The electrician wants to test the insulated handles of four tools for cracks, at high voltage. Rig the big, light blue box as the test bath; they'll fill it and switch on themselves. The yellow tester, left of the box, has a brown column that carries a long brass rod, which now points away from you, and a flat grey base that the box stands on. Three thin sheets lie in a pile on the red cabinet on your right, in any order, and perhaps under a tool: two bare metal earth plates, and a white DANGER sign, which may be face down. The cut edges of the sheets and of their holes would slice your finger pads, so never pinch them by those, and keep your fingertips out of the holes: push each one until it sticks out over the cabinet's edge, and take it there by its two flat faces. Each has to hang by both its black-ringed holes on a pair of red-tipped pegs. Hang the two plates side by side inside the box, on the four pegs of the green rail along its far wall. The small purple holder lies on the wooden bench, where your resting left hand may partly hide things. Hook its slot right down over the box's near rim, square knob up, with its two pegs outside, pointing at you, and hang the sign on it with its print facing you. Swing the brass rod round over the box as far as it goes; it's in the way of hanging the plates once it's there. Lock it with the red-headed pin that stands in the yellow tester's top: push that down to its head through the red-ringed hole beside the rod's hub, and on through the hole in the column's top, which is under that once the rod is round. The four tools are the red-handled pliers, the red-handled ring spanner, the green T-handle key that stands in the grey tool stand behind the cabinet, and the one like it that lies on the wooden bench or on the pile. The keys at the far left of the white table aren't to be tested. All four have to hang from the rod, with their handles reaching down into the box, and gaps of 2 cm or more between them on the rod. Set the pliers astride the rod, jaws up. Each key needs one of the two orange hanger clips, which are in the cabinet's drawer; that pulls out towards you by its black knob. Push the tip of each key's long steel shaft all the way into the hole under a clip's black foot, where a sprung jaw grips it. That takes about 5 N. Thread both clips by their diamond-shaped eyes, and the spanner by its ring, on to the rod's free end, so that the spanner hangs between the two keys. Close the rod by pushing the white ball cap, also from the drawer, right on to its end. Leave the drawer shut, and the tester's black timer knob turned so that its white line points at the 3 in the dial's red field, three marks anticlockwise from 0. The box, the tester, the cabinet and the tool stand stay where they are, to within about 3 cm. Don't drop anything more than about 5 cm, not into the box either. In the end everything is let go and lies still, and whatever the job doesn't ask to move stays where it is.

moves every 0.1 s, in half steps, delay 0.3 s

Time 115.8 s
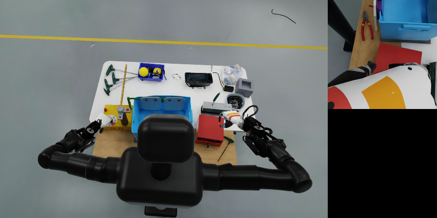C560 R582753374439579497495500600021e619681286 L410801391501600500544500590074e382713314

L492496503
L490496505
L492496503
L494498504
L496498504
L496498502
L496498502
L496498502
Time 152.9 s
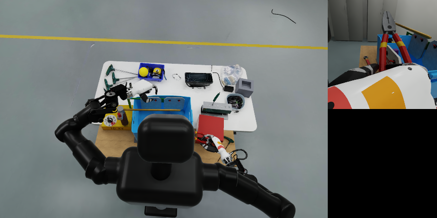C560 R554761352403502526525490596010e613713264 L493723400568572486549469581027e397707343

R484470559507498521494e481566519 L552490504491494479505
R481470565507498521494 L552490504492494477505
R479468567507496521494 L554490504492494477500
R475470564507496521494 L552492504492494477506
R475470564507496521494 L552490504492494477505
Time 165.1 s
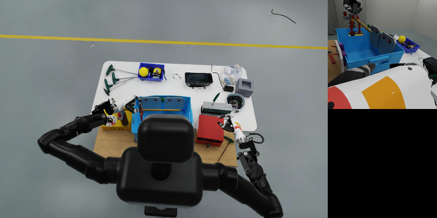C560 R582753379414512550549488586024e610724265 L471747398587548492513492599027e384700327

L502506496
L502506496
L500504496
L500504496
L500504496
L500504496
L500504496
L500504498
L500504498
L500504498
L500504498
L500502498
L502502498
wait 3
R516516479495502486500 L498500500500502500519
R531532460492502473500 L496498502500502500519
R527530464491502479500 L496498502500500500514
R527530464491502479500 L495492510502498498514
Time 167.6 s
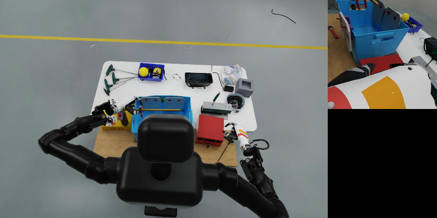C560 R591762369421536550548483586024e610716258 L471750397587548490515493599041e384701327

R521542484489504483505 L469466510
R527556488485508481505 L468460506
R523546492487506485500 L469464508
R520546501487508487500 L470458502
R523558508485510485500 L468446494
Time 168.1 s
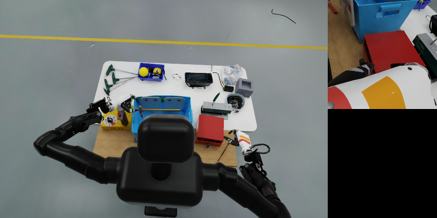C560 R598773362432555549547483586027e610713256 L465744398587548490515494599041e383697323

R517550511487508487500 L468448494506500502500
R517550519485510489505 L480470501
R518556527483514491505 L494486504
R516548531486512493500 L500492504
R513546537486512495500 L500492504
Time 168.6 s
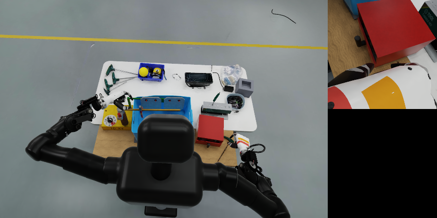C560 R604788362444570544552488584028e611718262 L458735396587549490515493599041e381691317

R515550541484514495500 L500492504
R511544543486514495500 L500492504
R504524530492508497500 L500494502
R502520526494506500505 L500496502
R506524523492508499505
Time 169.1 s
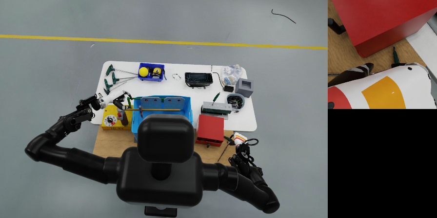C560 R609802369455580539562497578030e610730273 L458734396587549490515492599041e381690317

R504522522492508499500
R505518520494506498500e482530523
R503514516496504498500e481526517
R499512514496504502500
R501508512
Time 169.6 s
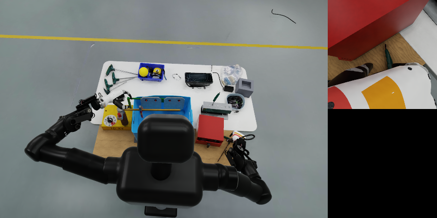C560 R611808374459584535567502574032e608736281 L458733396587549491515492599041e381690317

R501508510498504500500
R499510508496504500500
R499510510
R501506508498502500500e485516507
R500502504e486514503
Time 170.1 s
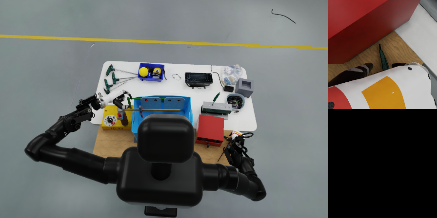C560 R612812377461585534570504572032e605740285 L458733397587549491515492599041e381690317

R496500504
hold
hold
hold
R491520509
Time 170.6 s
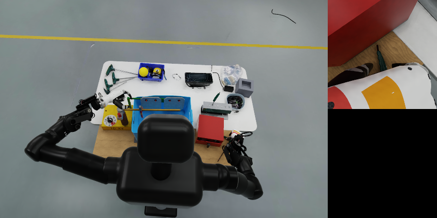C560 R612813378461586533570504571032e603743286 L458733397587549491515492599041e381690317

R481540519498500498500
R479532514
R487512511
R496504506500500500489
R496504504500500502489e484514499
R498502504502500500486e482516497
R496506500502502502489
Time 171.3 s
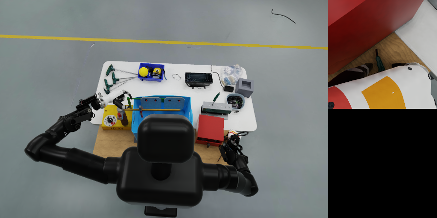C560 R610819380462587532571505571032e600746290 L458733397587549491515492599041e381690317

R496508500500500502482
R498506500500500500485
R498504500500500500495
R498502500500500500495e490506499
R498502500500500500495e492506499
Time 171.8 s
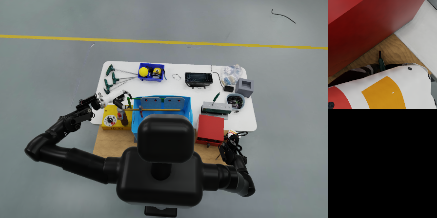C560 R609820381462587533571504570010e597748290 L458733397587549491515492599041e381690317

R496502500
R498482498
R498462498
R504448502
R504448502
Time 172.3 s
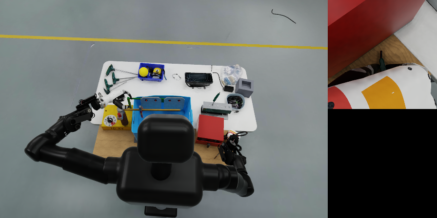C560 R609819381462587533571504570009e596749289 L458733397587549491515492599041e381690317

R504468500e493506491
R504490500e486512495
hold
hold
hold
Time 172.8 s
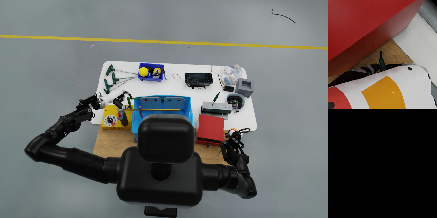C560 R609810381462587533571504571009e598747287 L458733397587549491515492599041e381690317

hold
hold
hold
R506470502508496507496 L527498508497502492500
R512442503515492513496 L557494514495506484500
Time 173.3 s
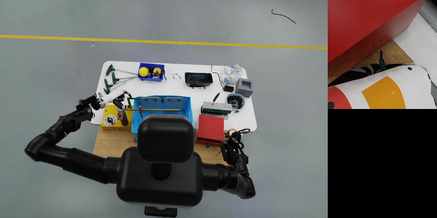C560 R609810381462587533571504570009e598748287 L458733397587549491515492599041e381691317

R520428501517492511496 L573492517495510480500
R514458499510496505496 L547494509497506488500
R506458502510496507496e501496482 L548494508497506488500
R498442506515492513496e502492478 L561492513495508484500
R500430506519492515496 L575492514495510480500
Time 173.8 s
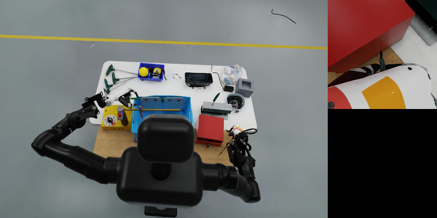C560 R611800381454580539567503574009e601744282 L467732399591540487518493598041e383695324

R504460500509496509496 L550494508497506488500
R494460504507494509496 L550496504497504488496
R479442509511490515496 L562494507495504482500
R481430511515490515496 L576494502493506479500
R490460505508496507496 L546498499495504488500
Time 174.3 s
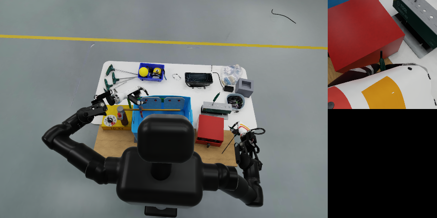C560 R610788382444570544563502578009e602742278 L481730402594527481521494597041e388701332

R484464505507496509496 L546498495495504488500
R469450508511492515496 L560496498493502483500
R465440509513490517496 L577496492491504481500e540548529
R480464505507494511496 L549500494495504488500e527536516
R476468504507494509496 L549508490493504487500
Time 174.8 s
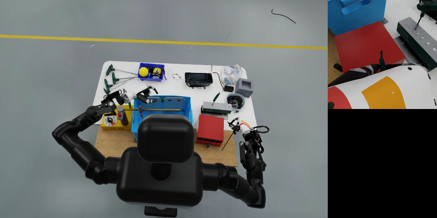C560 R604775384433558546557502582009e604740277 L495728403597513478523494597041e394707339

R457456507511490515496 L561504490493502483500
R449450508513490519496 L575502485491504479500
R469470506507494511496 L547506489495502488500
R468470506507494511496 L549508488495502488500
R451460506511492517496 L561508486493502483500
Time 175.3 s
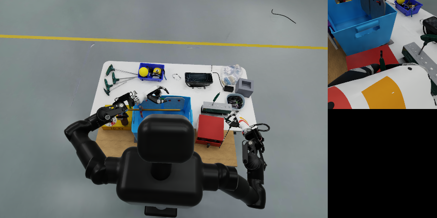C560 R595764386422544545551502586009e603740276 L510726401597498476524496597041e403716345

R443454508513490519496 L576510479491504479500
R466470505507494513496 L549508486493502487500
R466470505507494511496 L549510486493504487500
R451460506509492515496 L561510486493502481500
R443454508511490519496 L576512479491502479500
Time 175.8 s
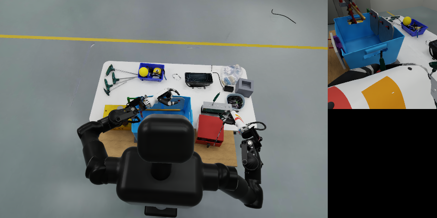C560 R585755387415530542545501589009e601742277 L524727399595483475525497597041e413724348

R466470505505494512496 L549510484493504487500
R466472505505494510496 L521506489
R449460508509492515496 L504504498
R441454510509492519496
R465470507505494512496
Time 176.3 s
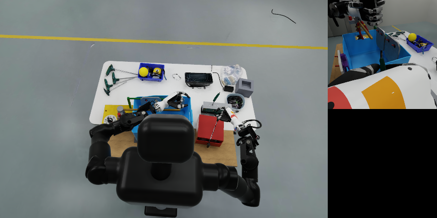C560 R575747388409517538539501592009e600745280 L536728396592470475526498597041e424731348

R463470507505494510496
R451462508507492515496
R441454510509490519496
R465470507505494510496e503500514
R463470507505494510496e505498514
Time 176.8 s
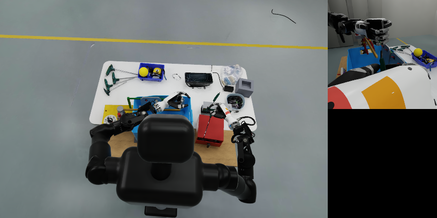C560 R563738390406503533533501594009e598747284 L536728396592469475526499597041e424731348

R451460508507492515496
R445456508509492517496
R464470505505494510496
R470476504503494508496
R469476506505496510496
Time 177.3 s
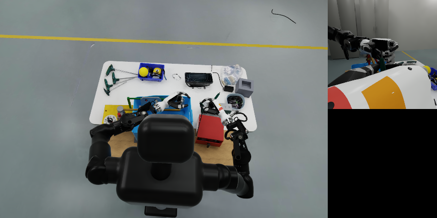C560 R551729392404489527527499596009e596749289 L536729396592469475526499597041e424731348

R472476504505496510496e503496512
R478480502504496506496e509492511
R482486503502496504496
R484486503
R488488503502498504496
